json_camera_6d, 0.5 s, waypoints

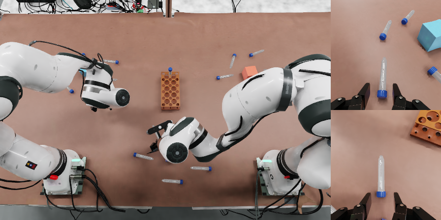R -17 148 987, -15 1 99, 90 -41 14, 42. L -379 -55 1074, -59 -2 80, 45 -84 31, 42. Camera 1045, -1 -35 -94
{"right": {"position": [-0.017, 0.148, 0.987], "rotation": [-0.411, -0.910, -0.055, 0.899, -0.414, 0.141], "gripper": 0.042}, "left": {"position": [-0.379, -0.055, 1.074], "rotation": [-0.668, -0.542, -0.510, 0.448, -0.840, 0.305], "gripper": 0.042}}

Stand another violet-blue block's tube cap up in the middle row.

{"right": {"position": [-0.026, 0.159, 1.035], "rotation": [-0.413, -0.910, -0.049, 0.898, -0.415, 0.142], "gripper": 0.042}, "left": {"position": [-0.378, -0.054, 1.074], "rotation": [-0.670, -0.543, -0.507, 0.450, -0.839, 0.305], "gripper": 0.042}}
